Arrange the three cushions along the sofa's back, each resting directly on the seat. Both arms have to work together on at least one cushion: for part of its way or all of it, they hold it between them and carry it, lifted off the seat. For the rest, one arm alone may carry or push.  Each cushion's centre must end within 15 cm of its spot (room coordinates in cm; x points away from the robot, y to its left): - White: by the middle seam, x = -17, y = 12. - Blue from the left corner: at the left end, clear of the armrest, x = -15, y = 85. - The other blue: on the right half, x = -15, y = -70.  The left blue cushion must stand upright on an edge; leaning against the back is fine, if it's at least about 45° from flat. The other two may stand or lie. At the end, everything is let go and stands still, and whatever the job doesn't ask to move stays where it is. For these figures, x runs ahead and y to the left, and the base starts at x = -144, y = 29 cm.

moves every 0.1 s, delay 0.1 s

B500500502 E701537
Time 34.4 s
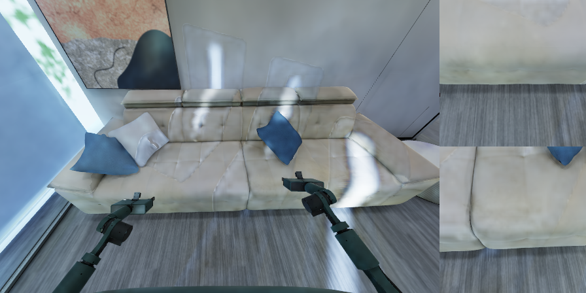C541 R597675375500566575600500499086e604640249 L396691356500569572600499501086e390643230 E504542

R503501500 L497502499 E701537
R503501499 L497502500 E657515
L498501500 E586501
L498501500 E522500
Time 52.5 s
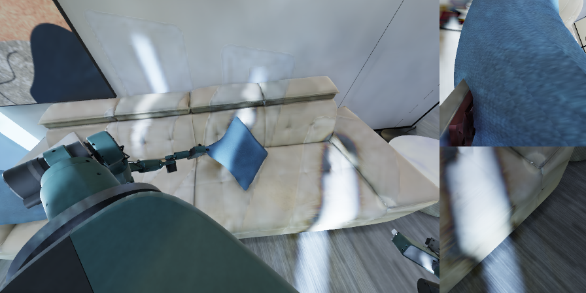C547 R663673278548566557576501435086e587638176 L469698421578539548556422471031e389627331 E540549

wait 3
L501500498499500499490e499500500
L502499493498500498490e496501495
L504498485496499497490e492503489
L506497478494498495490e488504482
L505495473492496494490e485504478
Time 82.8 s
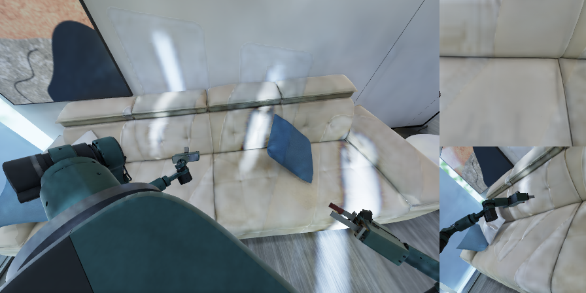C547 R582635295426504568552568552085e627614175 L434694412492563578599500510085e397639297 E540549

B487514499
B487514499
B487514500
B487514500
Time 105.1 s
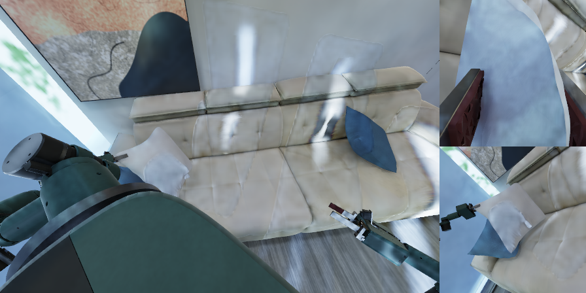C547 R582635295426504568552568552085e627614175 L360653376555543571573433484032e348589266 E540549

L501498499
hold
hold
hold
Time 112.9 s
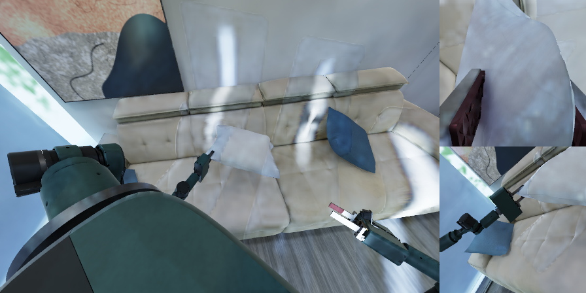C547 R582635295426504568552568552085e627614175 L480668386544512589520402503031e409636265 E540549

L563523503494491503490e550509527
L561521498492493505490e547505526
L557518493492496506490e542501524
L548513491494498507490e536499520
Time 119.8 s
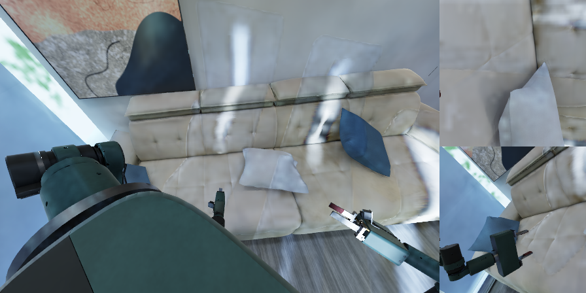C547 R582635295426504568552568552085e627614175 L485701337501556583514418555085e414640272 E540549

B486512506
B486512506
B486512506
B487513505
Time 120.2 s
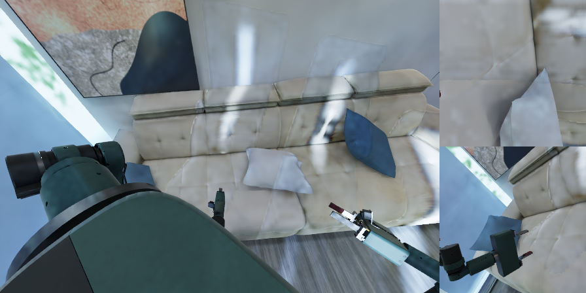C547 R582635295426504568552568552085e627614175 L485701337501556583514418555085e414640272 E540549

B487513505
B487513505
B486513505
B486513505
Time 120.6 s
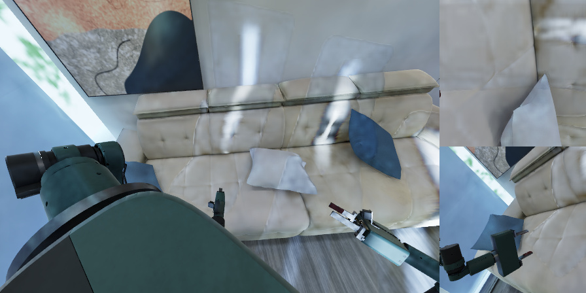C547 R582635295426504568552568552085e627614175 L485701337501556583514418555085e414640272 E540549

B486512505
B486512505
B486512506
B486513506
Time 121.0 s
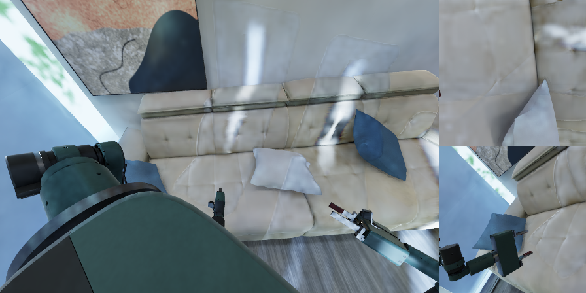C547 R582635295426504568552568552085e627614175 L485701337501556583514418555085e414640272 E540549

B486513506
B486513505
B490509504
B494505502
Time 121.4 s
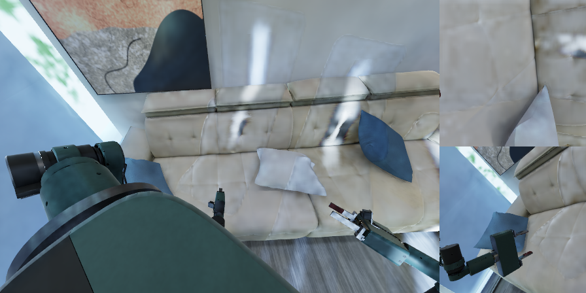C547 R582635295426504568552568552085e627614175 L485701337501556583514418555085e415640272 E540549

hold
hold
hold
L496501501500499501500e500500499
L486504502502498501500e495499497
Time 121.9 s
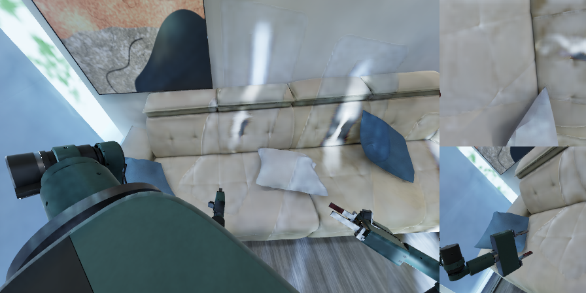C547 R582635295426504568552568552085e627614175 L485701337500556583514418555085e414640271 E540549

L472508504504496502500e489497493
L457513504505495503500e484495490
L445514504507494503500e479493487
L433514503509494505500e475491485
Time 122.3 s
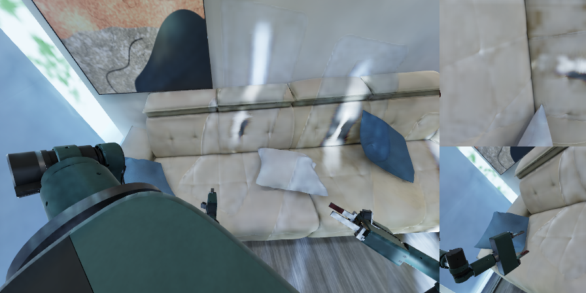C547 R582635295426504568552568552085e627614175 L470704340493550586512415551085e409638268 E540549

L425512500510496506500e471488483
L420508498510498506500e468485481
L415506493510500506500e467481480
L411502489509503507500e465478480
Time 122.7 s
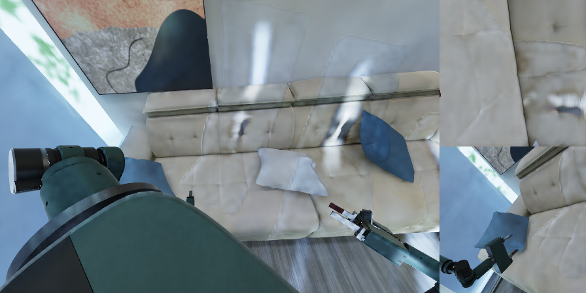C547 R582635295426504568552568552085e627614175 L437709340484535592516409538085e397633261 E540549

L411497486508506508500e464474480
L413493483506508507500e467472481
L416491479502510507500e467469481
L417488475499511508500e468466482
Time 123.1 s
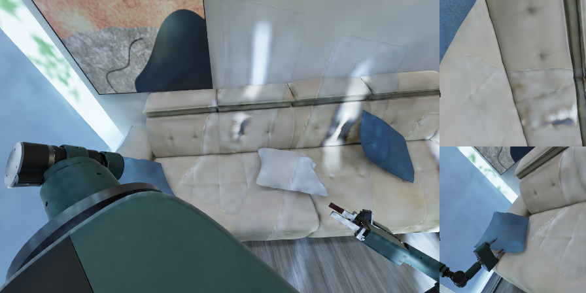C547 R582635295426504568552568552085e627614175 L400707334490523597527407525085e382622253 E540549

L421486473497512507500e470465484
L427484472494512506500e473464487
L430483470491511505500e475463488
L432482469489510506500e478463490
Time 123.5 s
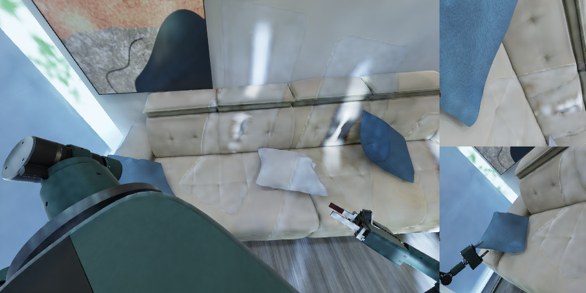C547 R582635295426504568552568552085e627614175 L367701323504528596539411525085e370607246 E540549

L437481470488508506500e481465492
L444481472488506505500e485468493
L448481474488505505500e487471495
L457484477489503504500e490476497
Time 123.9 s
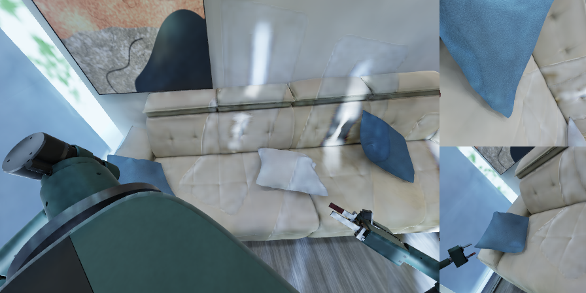C547 R582635295426504568552568552085e627614175 L341693311512545589548419534085e363594243 E540549

L465486482491502503500e492480498
L475489487493502502500e494485499
L486493492496501502500e497491499
L495497497e499496499
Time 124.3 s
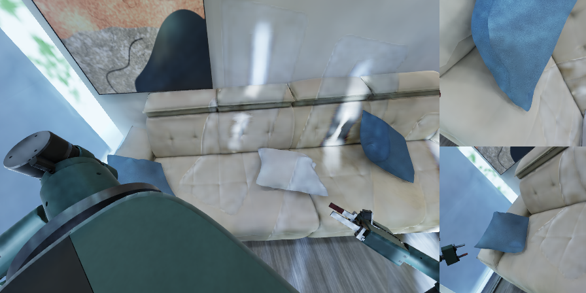C547 R582635295426504568552568552085e627614175 L328687304513555582552426542085e359586242 E540549

hold
hold
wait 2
L500513516e495511513
L502539553e484531542
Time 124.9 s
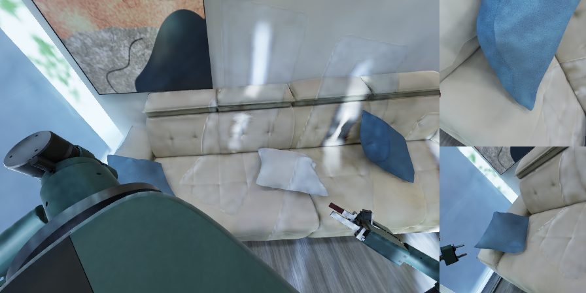C547 R582635295426504568552568552085e627614175 L326688304512557582553427543085e358587245 E540549

L506553585501502500500e480543566
L506539573501502501500e487534558
L504515536e495514528
L501503508
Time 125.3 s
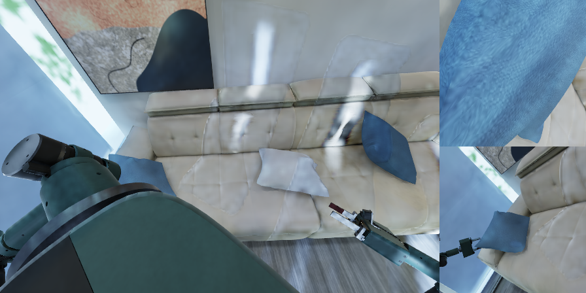C547 R582635295426504568552568552085e627614176 L328704332513556582554427541085e352598263 E540549

hold
hold
hold
hold
L500500500500500500460
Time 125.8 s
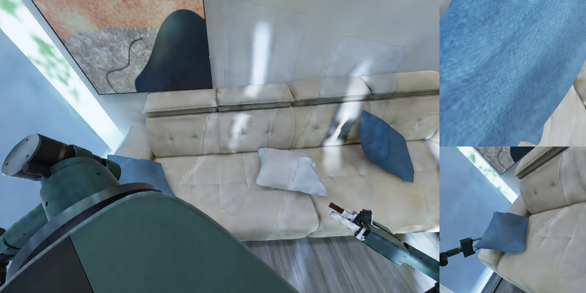C547 R582635295426504568552568552085e627614175 L328704332513556582555427541085e352599264 E540549

L500500500500500500460
L500500500500500500460
L500500499500500500460
L500500500500500500460
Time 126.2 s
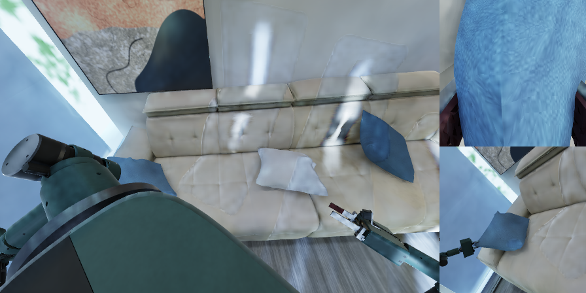C547 R582635295426504568552568552085e627614175 L327705332513557581555428542037e352599264 E540549

L500500500500500500467
L500500500500500500470
L500500499500500500470
L499500499500500500470
L500500500
hold
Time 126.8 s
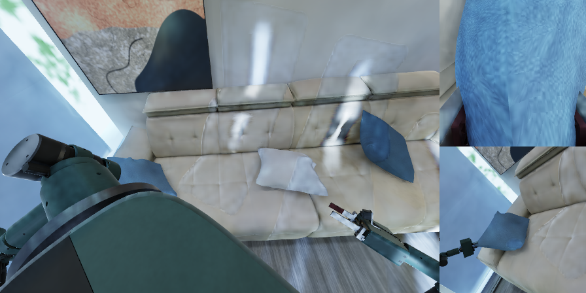C547 R582635295426504568552568552085e627614175 L327705332513557581554427542030e352599264 E540549

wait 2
L505501499501500499490e502502498
L522504496504499497490e507507494
L544507494508496494490e513512487
L564507492512494491490e521518482
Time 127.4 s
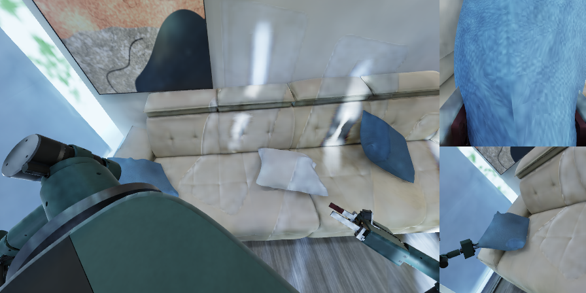C547 R582635295426504568552568552085e627614175 L334706330513553584552425540030e355601262 E540549

L577505491514490489490e528522479
L584501491514486488490e534523477
L585495492514482488490e540524476
L584491492512478489490e545525478
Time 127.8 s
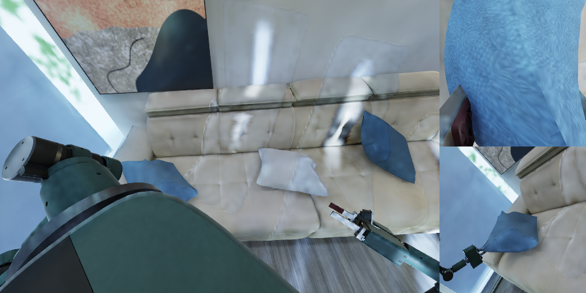C547 R582635295426504568552568552085e627614175 L368708326506534594535412530030e367610253 E540549

L582488493509475489490e548524481
L574488490504474489490e549520483
L568487491500475489490e548517486
L559489490497478490490e543512489
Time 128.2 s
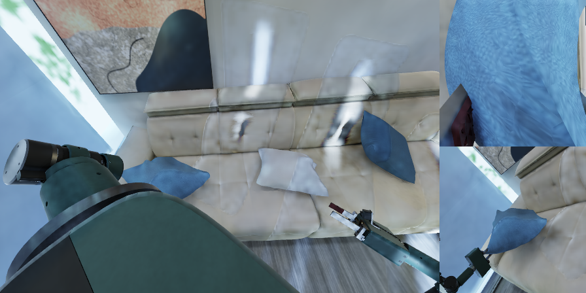C547 R582635295426504568552568552085e627614175 L402704322475526593512405530030e386620246 E540549

L550491490495482491490e538509492
L538492493495487493490e528506495
L522495496497492496490e517503498
L508497499500497498490e506501499
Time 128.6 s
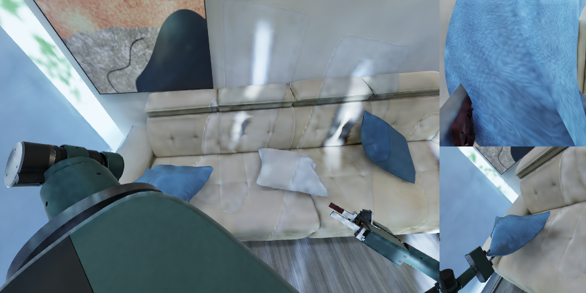C547 R582635295426504568552568552085e627614175 L421700319457536583494408538030e401623242 E540549

hold
hold
hold
hold
hold
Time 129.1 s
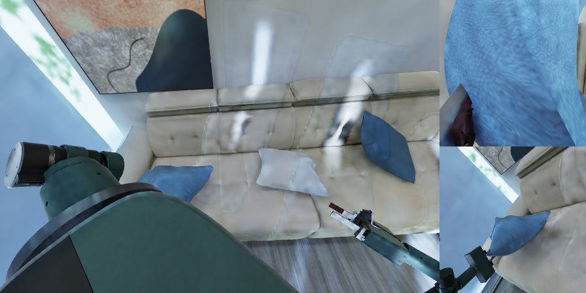C547 R582635295426504568552568552085e627614175 L422700318457537582492408537030e403624242 E540549

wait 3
L500500504500499501490e501502503
L500498516500496503490e507509511
L502495530499491505490e516518521
L506492542498487505490e524524532
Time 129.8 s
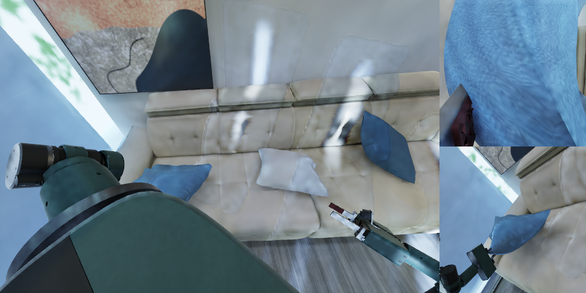C547 R582635295426504568552568552085e627614175 L422699323451536580494408538030e405627246 E540549

L511490547497485505490e530526541
L515486550494484504490e536526549
L521484550490484501490e540521553
L528482547488485498490e542516555
